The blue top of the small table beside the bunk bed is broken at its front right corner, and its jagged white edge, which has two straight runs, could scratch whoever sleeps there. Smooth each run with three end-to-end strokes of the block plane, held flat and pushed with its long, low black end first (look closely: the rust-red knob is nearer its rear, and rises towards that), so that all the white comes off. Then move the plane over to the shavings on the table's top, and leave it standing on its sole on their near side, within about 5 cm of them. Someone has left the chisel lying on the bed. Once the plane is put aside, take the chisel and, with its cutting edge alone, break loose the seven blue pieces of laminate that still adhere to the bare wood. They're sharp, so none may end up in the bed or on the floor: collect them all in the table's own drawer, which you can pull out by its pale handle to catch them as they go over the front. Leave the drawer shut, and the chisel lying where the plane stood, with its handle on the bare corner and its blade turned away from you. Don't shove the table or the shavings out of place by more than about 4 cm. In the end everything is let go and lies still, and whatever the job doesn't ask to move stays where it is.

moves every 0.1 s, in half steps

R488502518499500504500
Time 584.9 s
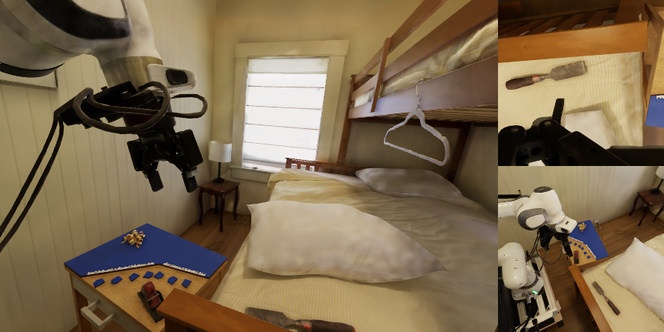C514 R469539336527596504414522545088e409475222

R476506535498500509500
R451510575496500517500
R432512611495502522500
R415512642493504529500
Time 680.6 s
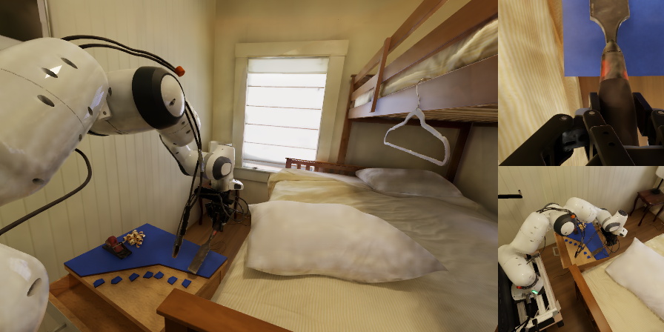C514 R474618441496600492411500546033e443498344

hold
hold
hold
hold
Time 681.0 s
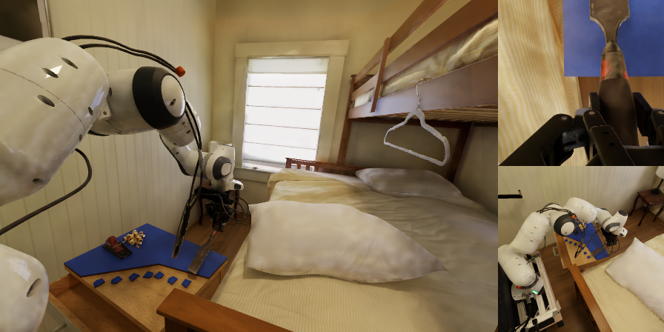C514 R474619441496600492411500545033e443499345

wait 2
R499512498497506495490
R499526498495510489490
R500534500495510489490
R501538502495510489490
R503536505498508492490
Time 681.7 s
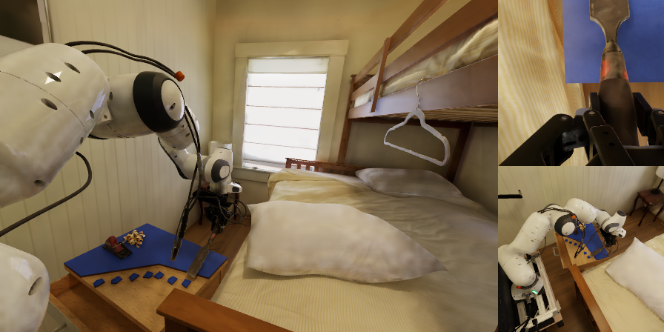C514 R473623440498599490412503547033e443501346

R506532507500506492490
R508522508500506494490
R509512510502506493490
R507506511502504493490
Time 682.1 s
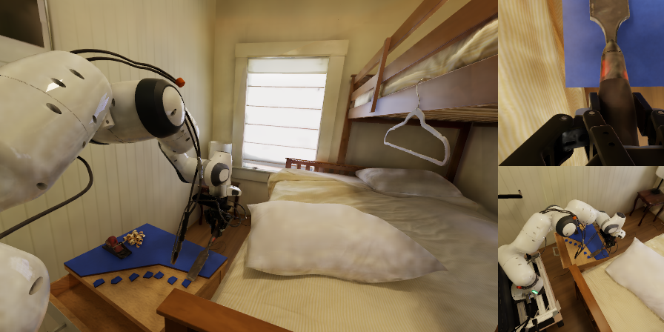C514 R473626439498599489412504547033e443503347

R507502511503504495490
R506502509503504495490
R506504507503504495490
R506504507503504495490
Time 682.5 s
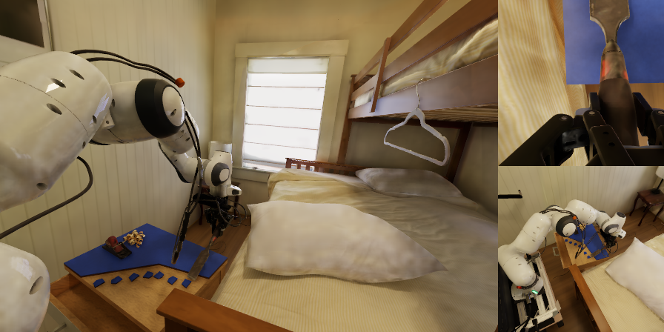C514 R474625440499599489412504548033e442503347

R501504504
R499504502
hold
hold
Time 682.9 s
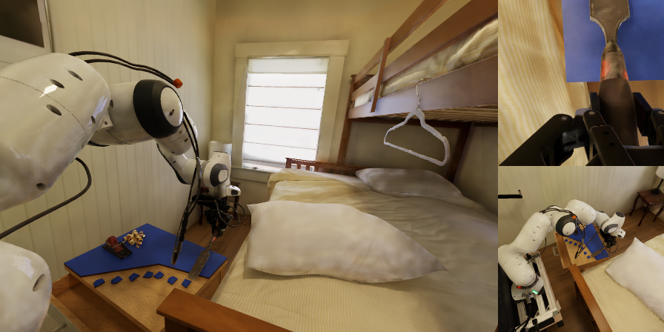C514 R474626441501600490413505549033e442504347

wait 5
R500504500
R500508500
R494508491
R489508482
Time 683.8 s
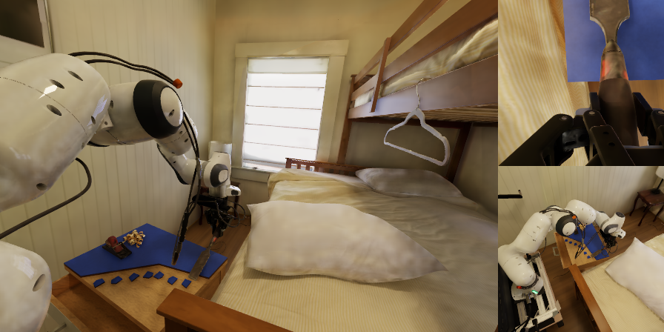C514 R474626441501600490413506549033e441504347

R483508473
R476508465
R472504456
R469500450
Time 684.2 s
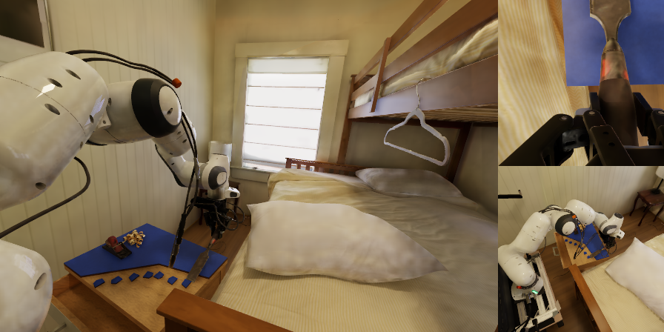C514 R473628440502600491413506549033e441503347

R465496445
R460496434
R449500416493502504490
R441502402493502504490
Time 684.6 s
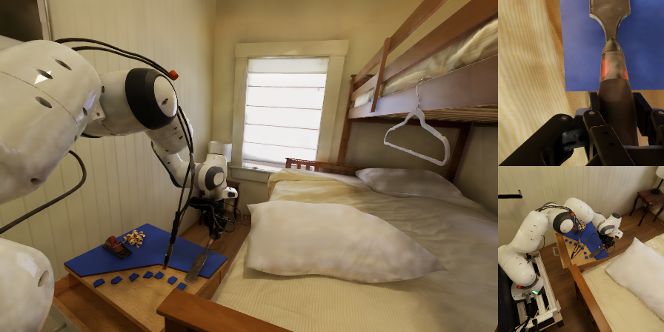C514 R471628436502600492413506549033e439499345

R438502394493502504490
R441494400
R446486402
R448482404
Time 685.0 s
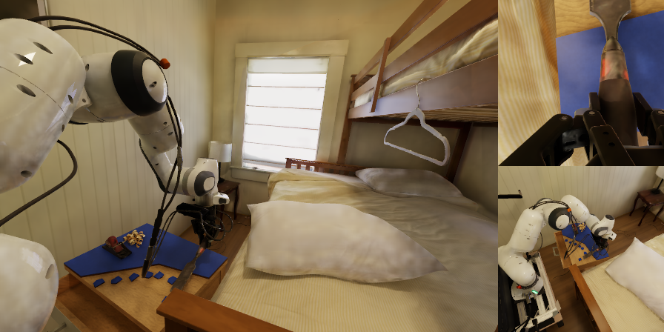C514 R464630426502599490413506548033e436493342

R451480405
R451480407
R451480407
R451480407
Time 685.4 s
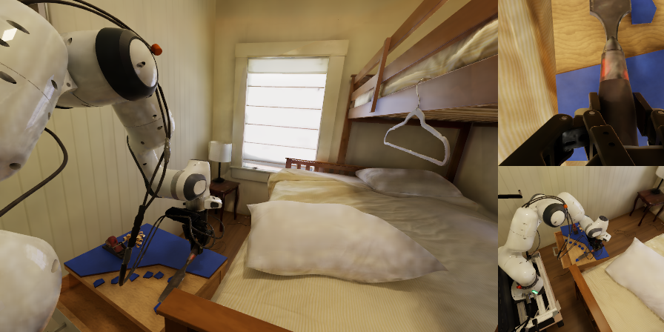C514 R457630415502599490413507549033e433486337

R452480409
R452480409
R453478413
R456478416
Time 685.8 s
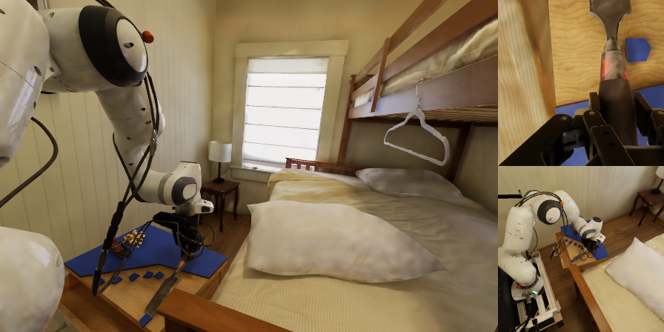C514 R451630405502599489413507549033e431481333

R469458436e504444445
R480440456e510442442
R501434510
R515436558504500501490
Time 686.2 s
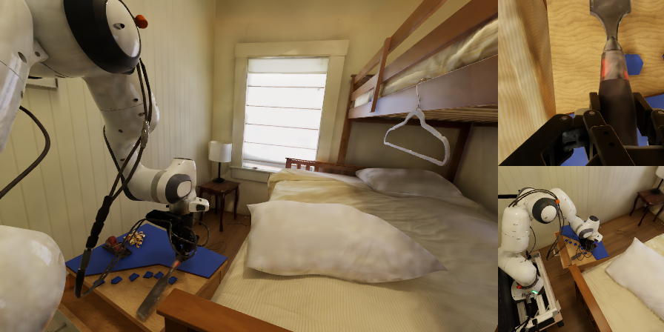C514 R449625403501600491413505549033e430477330

R530452600504498499490
R542470632
R550488652501498498490
R553504664501498496490
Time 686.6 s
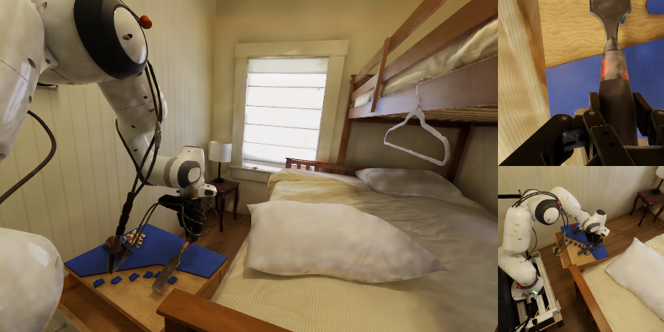C514 R454618421502600495414504550033e432480333

R549518659
R543524650499496496490
R528534608
R517542574
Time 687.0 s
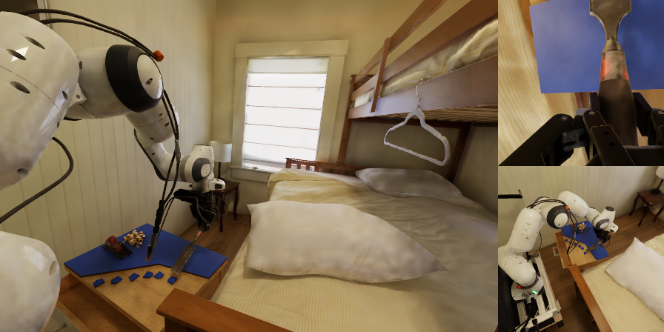C514 R460620440504600497414505550033e434493342

R506546538
R501542518
R496528509
R496512507
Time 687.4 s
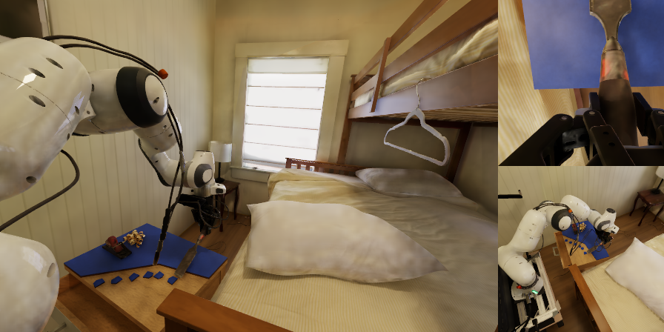C514 R461626442505600497413506549033e434499345

R496502507
R497498505
R497498503
hold
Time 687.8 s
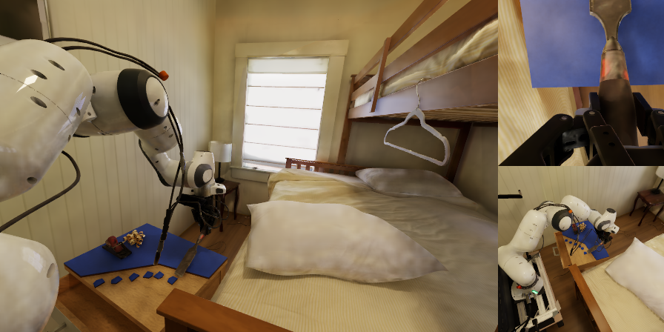C514 R461626443505600497413506549033e435500346

hold
hold
hold
hold
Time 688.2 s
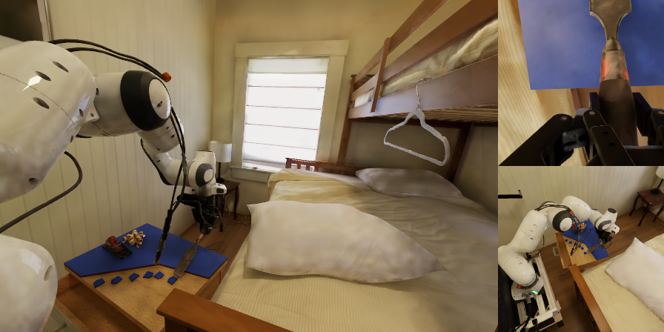C514 R460626443503600496413505550033e436500346

hold
hold
hold
hold
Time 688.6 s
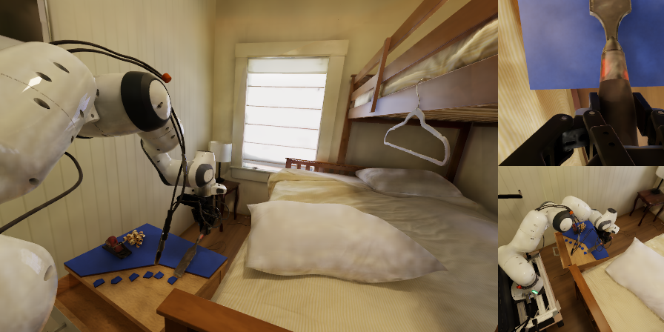C514 R460626443503600495413505549033e436500346

hold
R502504501
R502512501
R498512492
R494510483
R490506476
R485504467
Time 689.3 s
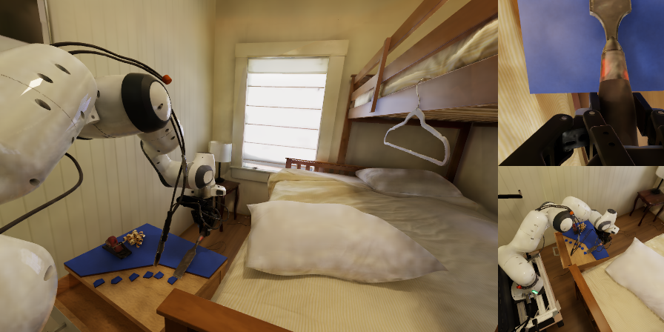C514 R460628442503600495413506549033e436501346

R483502459
R480498454
R474496441
R469498429
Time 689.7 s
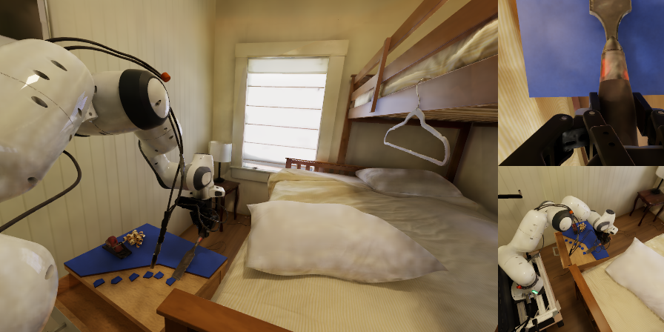C514 R459629440504600495413505549033e435499345

R464498416
R462492411
R461488407
R460484401
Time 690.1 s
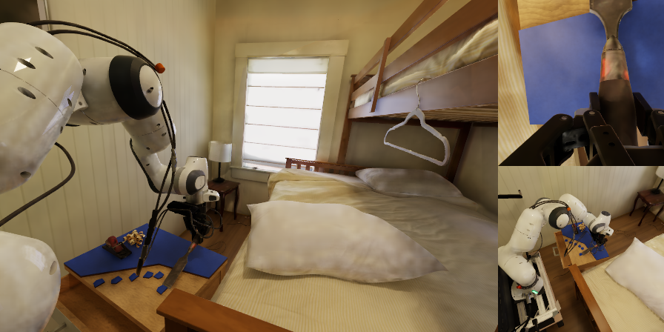C514 R454630431504600494412506547033e432494342

R461482398
R463482398
R463480398
R465480397504504499490
